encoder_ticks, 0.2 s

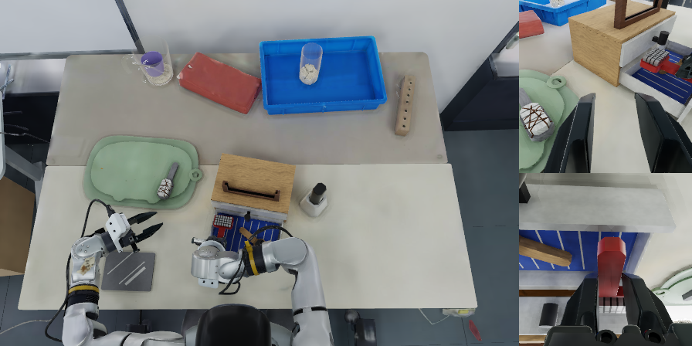R joints -88 -9 86 -5 -39 22 92, 258 67 73, 50 -7 -86, 15 99 1, 16. L joints -11 70 -16 21 -63 -11 -67, 294 219 127, 52 -82 -24, -84 -54 2, 27. Camera 56 -44 1085, 35 1 -94, 1 -100 -1
1045,1948,3023,1991,1610,2294,3092,16,1917,2846,1860,2288,1326,1927,1287,27

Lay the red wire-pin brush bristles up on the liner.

1029,1951,3034,2002,1625,2302,3088,0,1924,2851,1861,2286,1338,1918,1304,28
